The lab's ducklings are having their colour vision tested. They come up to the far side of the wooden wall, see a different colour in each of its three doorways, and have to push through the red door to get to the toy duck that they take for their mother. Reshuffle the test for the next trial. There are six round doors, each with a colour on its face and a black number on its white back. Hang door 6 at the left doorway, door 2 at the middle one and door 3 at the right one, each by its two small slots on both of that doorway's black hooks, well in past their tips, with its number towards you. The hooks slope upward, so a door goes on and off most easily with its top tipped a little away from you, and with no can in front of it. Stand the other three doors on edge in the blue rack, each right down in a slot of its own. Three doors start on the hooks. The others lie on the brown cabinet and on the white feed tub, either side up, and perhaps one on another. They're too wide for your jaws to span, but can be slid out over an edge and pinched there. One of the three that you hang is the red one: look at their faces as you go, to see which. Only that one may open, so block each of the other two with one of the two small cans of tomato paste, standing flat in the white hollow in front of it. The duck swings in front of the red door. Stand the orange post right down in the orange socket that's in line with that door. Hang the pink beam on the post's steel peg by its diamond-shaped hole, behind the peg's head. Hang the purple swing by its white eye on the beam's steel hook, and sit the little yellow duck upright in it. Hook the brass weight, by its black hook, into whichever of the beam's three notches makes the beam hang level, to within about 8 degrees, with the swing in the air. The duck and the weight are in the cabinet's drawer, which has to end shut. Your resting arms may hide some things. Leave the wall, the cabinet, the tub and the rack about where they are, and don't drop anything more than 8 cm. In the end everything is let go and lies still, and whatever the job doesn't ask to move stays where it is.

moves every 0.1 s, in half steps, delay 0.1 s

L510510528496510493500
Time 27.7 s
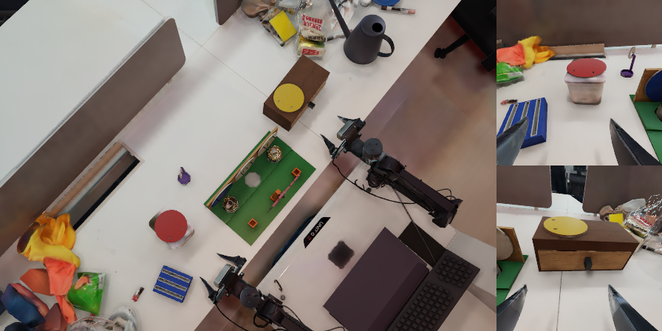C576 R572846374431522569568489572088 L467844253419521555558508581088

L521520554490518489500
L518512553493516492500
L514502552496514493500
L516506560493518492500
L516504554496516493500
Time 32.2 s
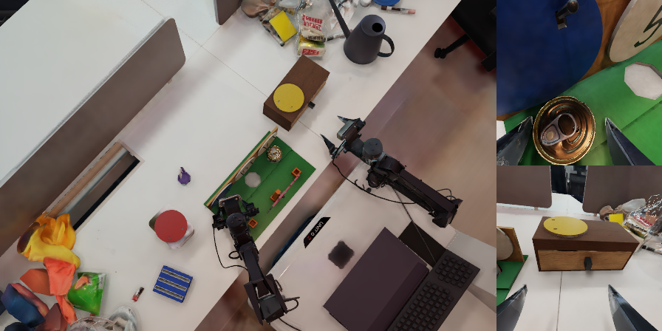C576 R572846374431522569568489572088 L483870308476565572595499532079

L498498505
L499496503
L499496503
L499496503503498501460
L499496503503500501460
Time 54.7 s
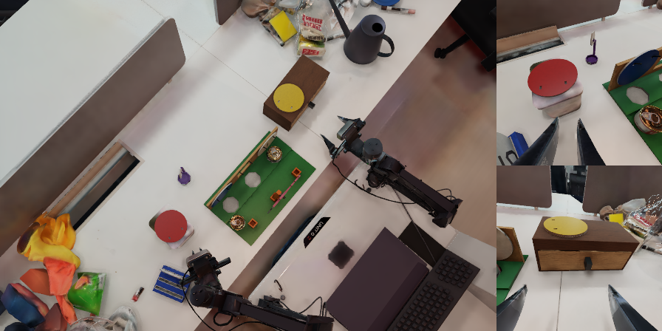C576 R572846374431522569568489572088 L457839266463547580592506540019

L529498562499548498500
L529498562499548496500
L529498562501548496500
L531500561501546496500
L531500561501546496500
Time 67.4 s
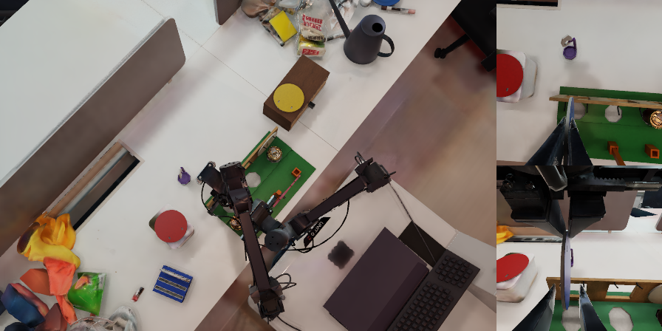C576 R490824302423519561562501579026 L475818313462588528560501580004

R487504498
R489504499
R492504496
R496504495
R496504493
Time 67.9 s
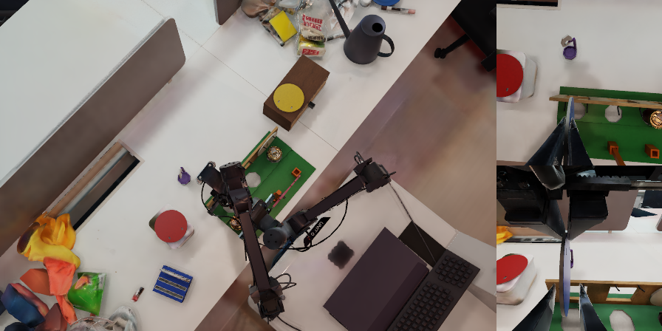C576 R489824303423519560562501579026 L475818313462588528560501580004

R496504493500496500474
R496504493500496500474
R498504494500496500487
R501504497
R501504497
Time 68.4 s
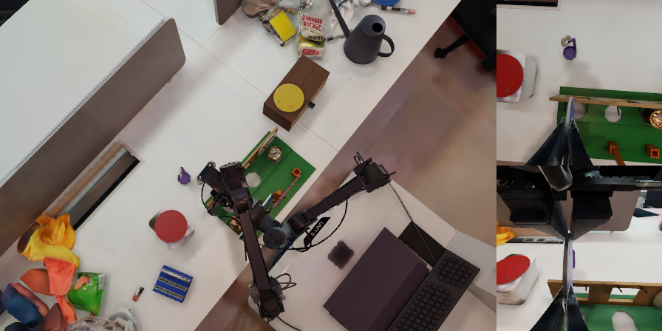C576 R489824303422519559561502580004 L475818313462588528560501580004

R501504497
R499504498
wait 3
L500500500500500500517
L500500500500500500517
L501500502500500500512
R501492504499504504497
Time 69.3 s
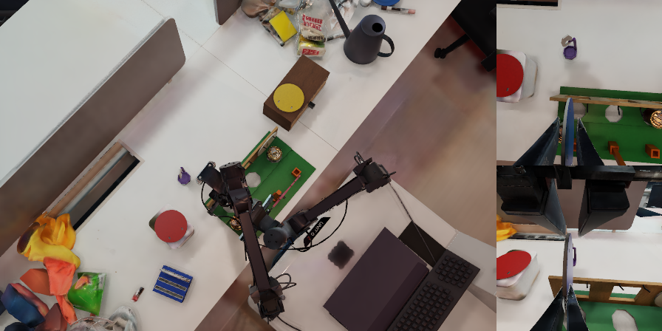C576 R489826302421520558559500581004 L475818313462588528560501580019

R501492504499504504497
R501492504499504504497
R501494502
R500496500 L511476490
L523450482
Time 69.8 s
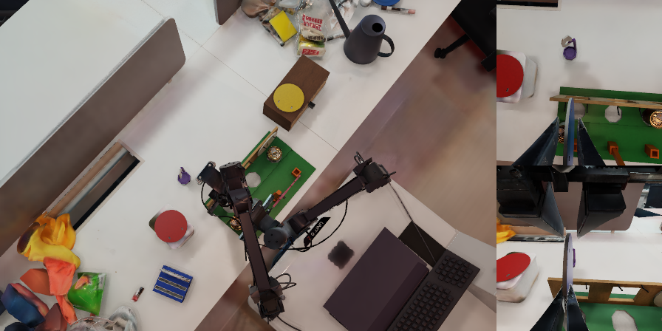C576 R489825302421519559560501580004 L475817313462588528560501580019

L523456480
L527464480500512500500
L534462482503524497500
R524500515497486499497 L537460492511538496500
R546504531494472500497 L531472498515542495500
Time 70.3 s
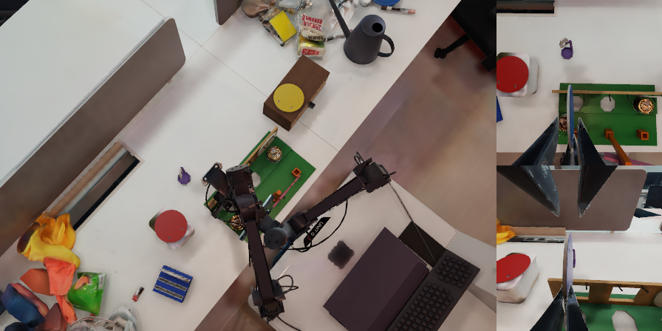C576 R490826303420520557558500581004 L482805309466587536569497572019

R551490538491462503497 L525484506517544494500
R543480538489458506497 L522484509520546495500
R532478531492454507497 L523482511521546495500
R524478528492452507497 L523480511522546497500
R518474523492452509497 L523482513522546497500
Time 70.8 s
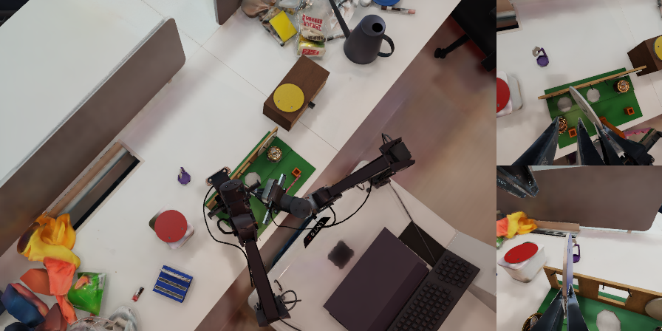C576 R501823313406521528531508595004 L486801309484581556587485546019

R515472520493452511497 L521482512524546496500
R514472516494452513497 L521484512524546496500
R513472514494452513497 L523484511524546496500
R515474512494452513497 L525484512526546495505
R516474509496452514497 L525484512528546495505
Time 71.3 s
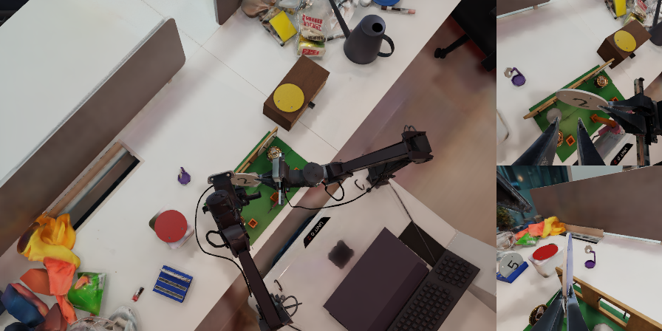C576 R504818320401515499501515599004 L488799310505572569596477517020

R519480506497452516497 L525486511528546497500
R523480507496452518497 L525486511528546497500
R530484502496452518497 L527486510528546497500
R535486503496452518497 L529490509530546496500
R540494501498452518497 L530496507528544497500
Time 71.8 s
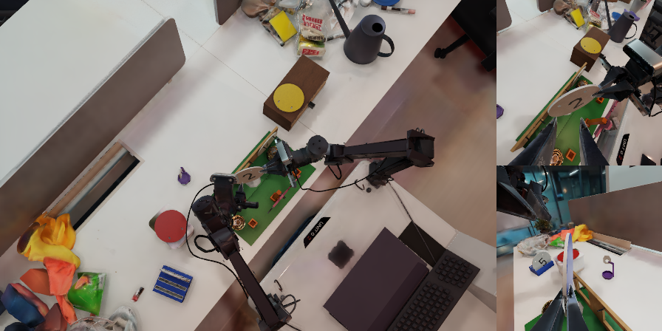C576 R509814325407501463464517592004 L492797312533556576594474479024

R547498501498452518497 L530496507530544496500
R552504497498456518497 L530496507528542497500
R551506495499462515497 L527498506526538495500
R545504495500468513497 L526498502521530495500
R528502495501480508497 L529498499521532495500
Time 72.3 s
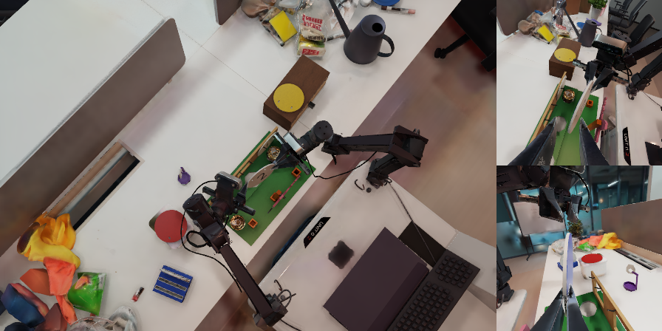C576 R519814326423489438437512577004 L496797313553542574585479451024

R515502495501490502497 L530498500521532495500
R507502496 L527500499521530495500
R505504496 L525496498520526495500
R505504496 L525494498520524495500
R506504498 L525496498517522494500
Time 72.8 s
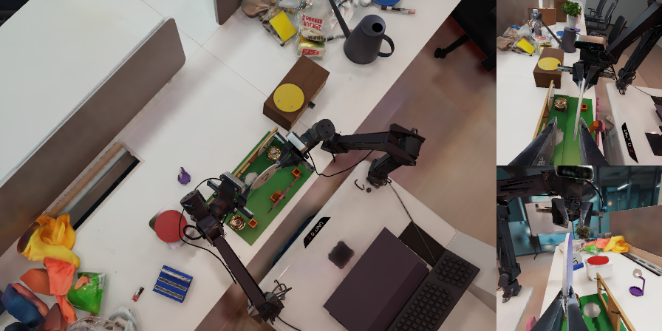C576 R520814326425488435434510575004 L500799313565534568575485435024

R504504499 L527496497517522494500
R502504499 L520494497515516493500
L514492497511510494500
L510490499506506494500
L508492499504504492500
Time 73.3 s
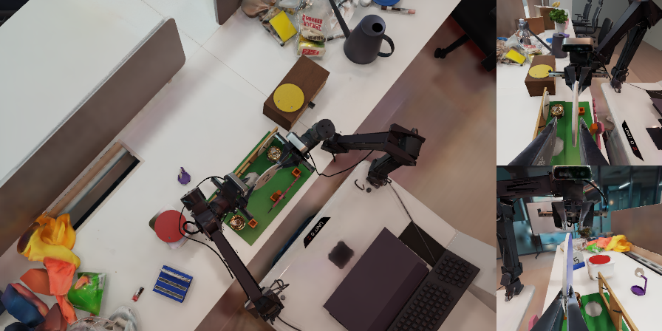C576 R520814326425488434433511574004 L503800313572530563568490427024

L508490499504504492500
L508490499504504492500
L506494498502504495500
L504496499
hold
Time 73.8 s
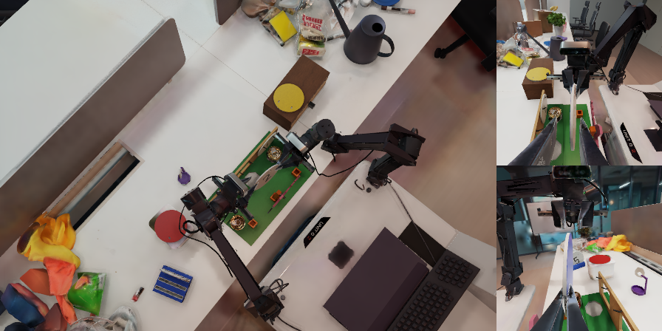C576 R521814326425489434433511574004 L503799313573527562567489426024

hold
hold
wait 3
L512506511
L524510519499500498500
L525510525
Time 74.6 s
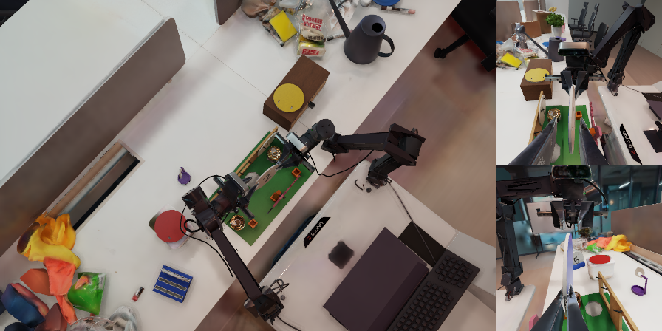C576 R521814326425489434433511574004 L506800315575525561565488425024

L516506522
L505506513
L504506511499494503500
L506506511499494503500
L508504512
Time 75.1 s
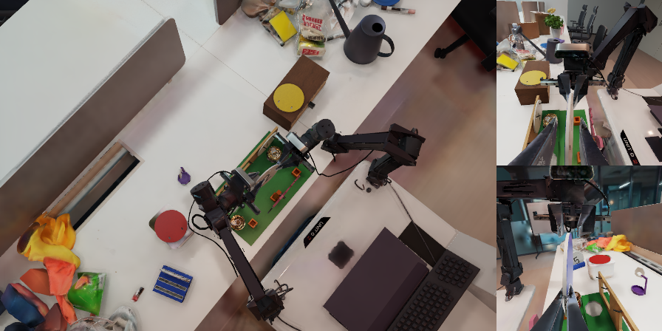C576 R521814326425489434433511574004 L510801318575524561565488425024

L506506513
L501504510
L501504510
L503504509
L503504508
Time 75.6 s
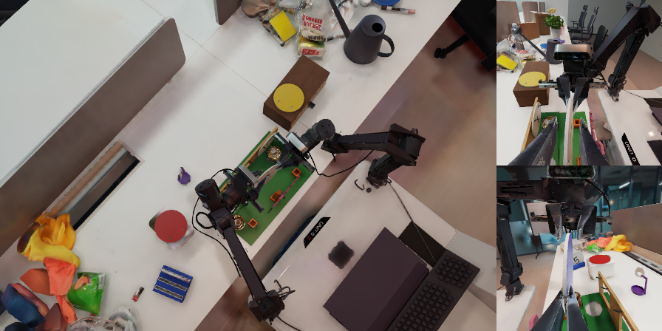C576 R521814326425489434433511574004 L512802320575524562565487425024

L497502503
L494502502
L494502502
L494502502499496504477
L494502502499496504477
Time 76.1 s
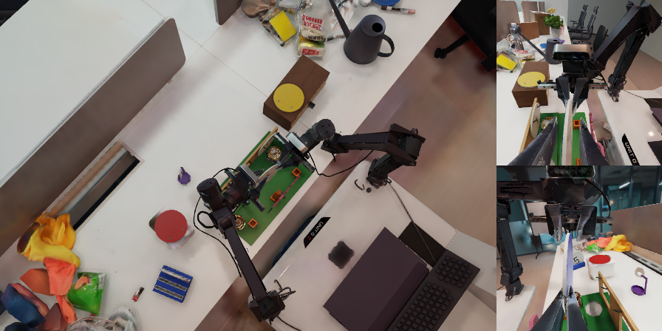C576 R521814326425489434433511574004 L512802320575524562565487425018

L494500502499498503489
hold
hold
hold
hold
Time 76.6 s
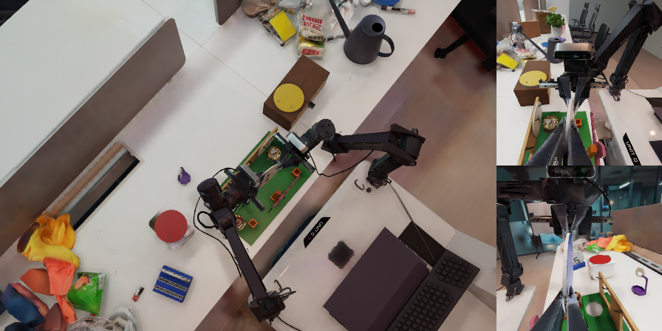C576 R521814326425488434433511574004 L512802320574526562566488426004

hold
hold
hold
R500502500500500500522
R500502500500500500522
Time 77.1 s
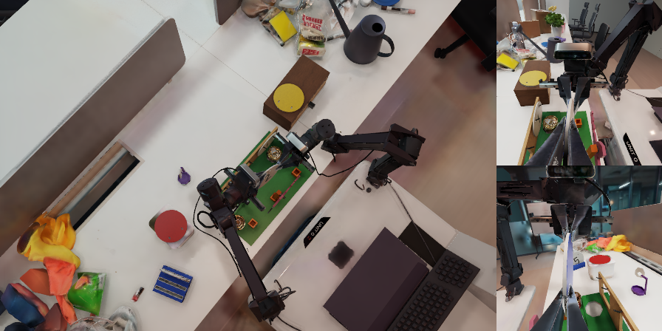C576 R521814326425488434433511574006 L512802320574526562566488426004

R500500500500500500516
L506500500
L506500500
L504500501
hold
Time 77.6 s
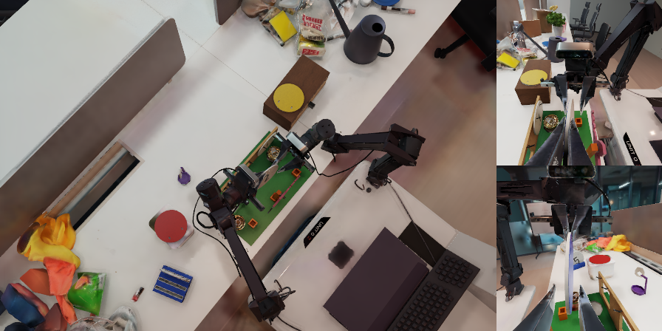C576 R521814326425488435434512574025 L512802320574526562567488426004

R518502515
R536506532
R546506537
R548504535
R535522528502504499500 L496520508496500501497
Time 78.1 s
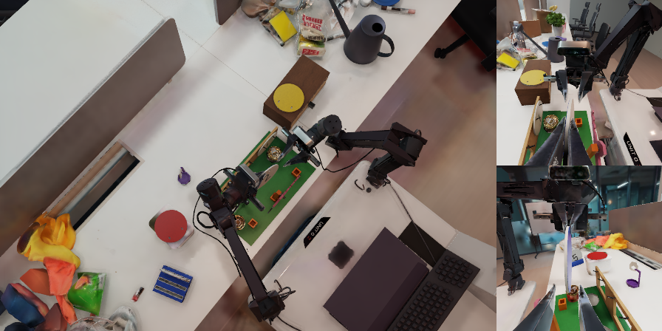C576 R527816332425489435434511575025 L512802320574526562567488426004

R520542523506510498500 L490542514492498503497
R510556518506514494500 L486556520489496504497
R503560516508516493500 L484556522487496505497
R498562513510520492500 L484554522489496506497
R498562511513522494500 L486554522489496506497
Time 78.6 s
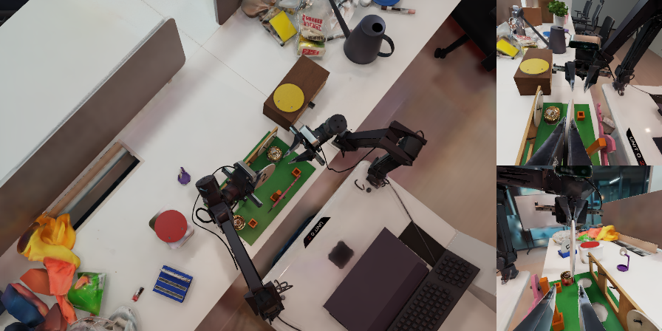C576 R531827337419494442441511580025 L510812324573531561568482429004

R498562511514524491500 L486552520489496506497
R497560510515524493500 L486556520487496505497
R496562512515522493500 L484556520487496505497
R494560513515522493500 L484554522487496505497
R495556516515522495500 L484552522489496504497
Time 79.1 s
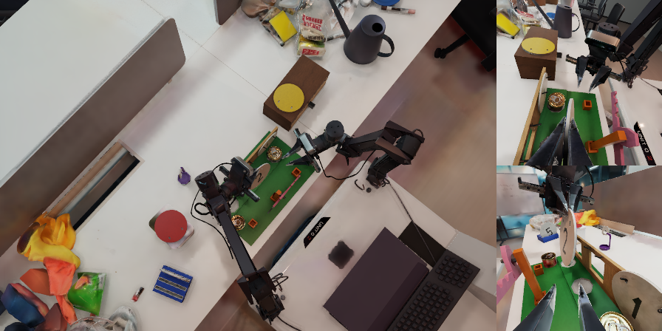C576 R531842339410506457458506590025 L507825328570539559570476433004

R495552516516518497500 L486548520489496504497
R496532512512512498500 L490530514492498503497
R498508505507506502500 L489524512495498504497
L491526511494498502497
L491530511492498503497
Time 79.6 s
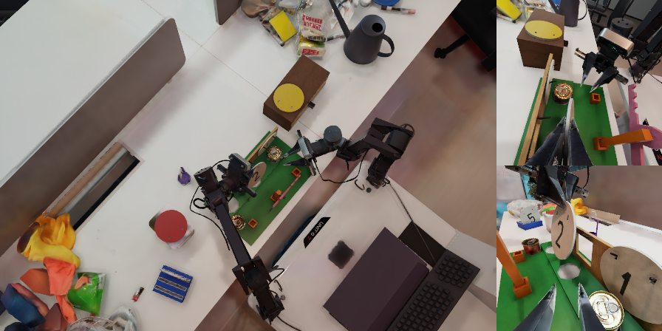C576 R530851342406512468468500595025 L504834332568545558572473436004

L491524510492498503497
L491514510
L490512508
L489512506
L487512505
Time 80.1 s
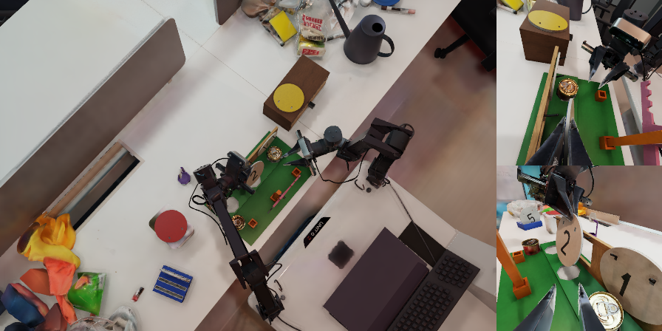C576 R530851342406512468468500595025 L503839334568547557572471437004

L487512505
L491508503
L496504499
hold
hold
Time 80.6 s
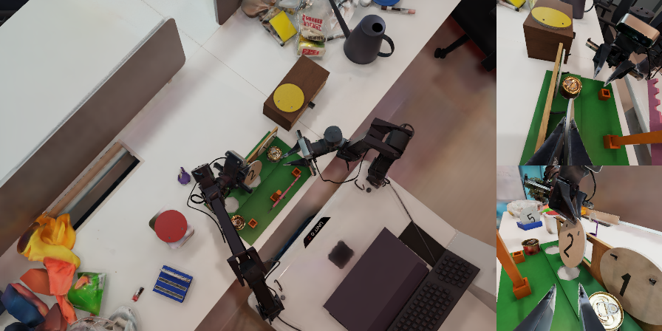C576 R530851342406511468468500595025 L501841335568547557573471438004

hold
L499502503
L498504507
L496508508
L494508508
L492506509
L492506507
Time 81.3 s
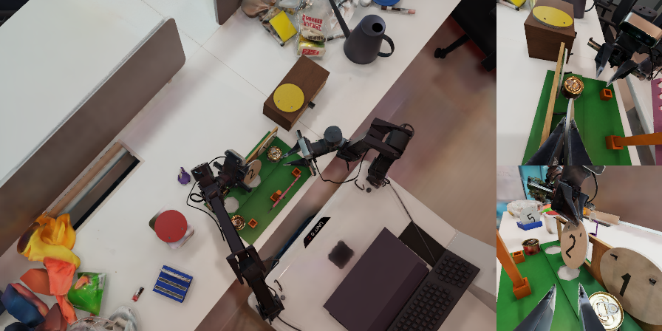C576 R530851342406511468468500595025 L500842337568547557573471438004

L495506504
L498504501
hold
hold
L495504504507502508497
L492508507514502516497
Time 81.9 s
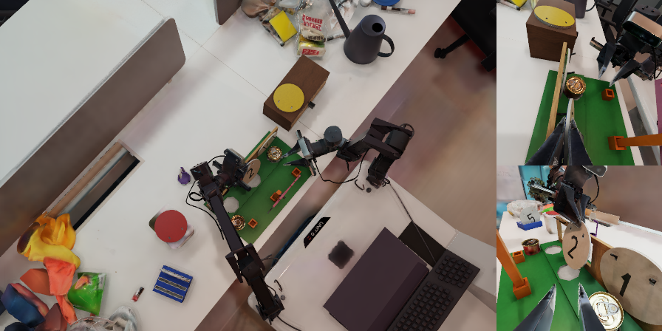C576 R530851342406511468468500595025 L500842337567547557573472437004

L492510507515500518497
L492506507518498523497
L494504506525498530497
L496504506518500523497
L496502506508500512497
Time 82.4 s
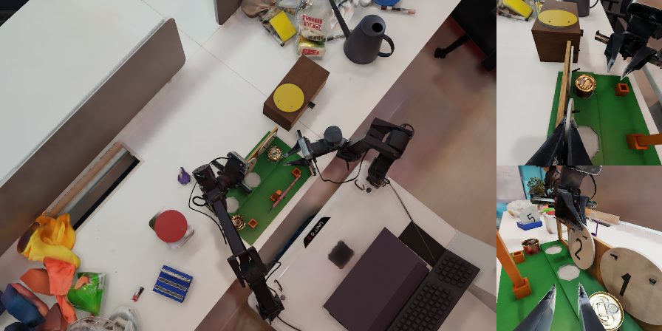C576 R530851342406511468468500595025 L499844338560549563575491435004

hold
hold
hold
L501498502501500502516
L500498500501500502516
L500498500501500502512
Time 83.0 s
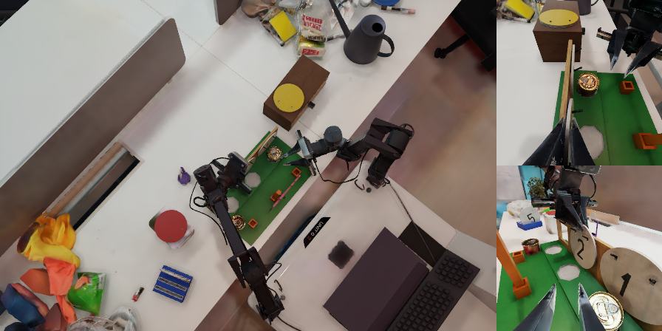C576 R530851342406511468468500595025 L498845338559550564575495435012

hold
hold
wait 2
R500484525499502498500 L493494492
R501470552500506494500 L486486484
R502478542500504494500 L489488485
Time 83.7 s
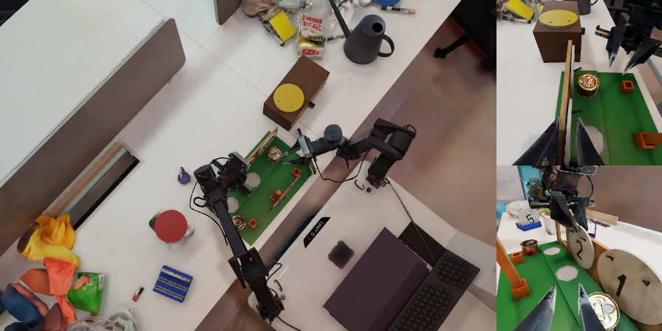C576 R530848345405512469469499595025 L498844338558550564575496434018

R503490533499502490500 L482482477
R501486540498502488500 L478476467
R497476554501504489500 L483480474
R497482552499502485500 L496488489500502494500
R497486552499502484500 L508498497500504494500
